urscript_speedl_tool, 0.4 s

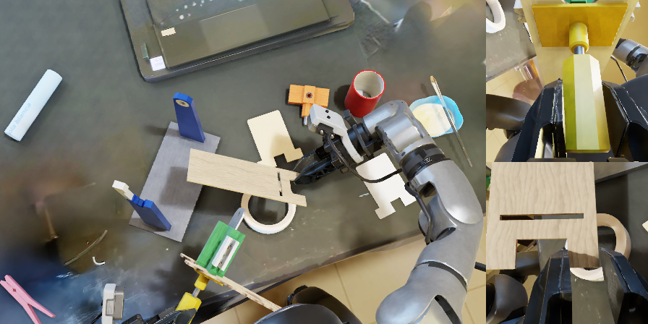R 94 885 259, -82 45 -36, 0 63 78, 23. L -79 823 35, 86 3 51, 18 -95 -26, 26. Camera 979, 0 95 30, 100 0 0

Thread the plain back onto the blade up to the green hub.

speedl(in_tool([0.017, -0.047, 0.030, 0.30, 0.30, 0.57]), a=5) # right
rq_move(254) # right
speedl(in_tool([0.020, -0.017, 0.023, -0.08, -0.10, -0.12]), a=5) # left
rq_move(255) # left
